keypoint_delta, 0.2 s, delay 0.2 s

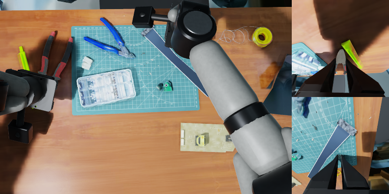R 126 677 254, 0 100 0, 18 0 98, 8. L -183 672 135, 8 95 31, -97 0 24, 26. Camera 691, 7 98 16, 100 -8 0

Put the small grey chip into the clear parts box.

R490478490502500507498500491 L501483513523500493472500507
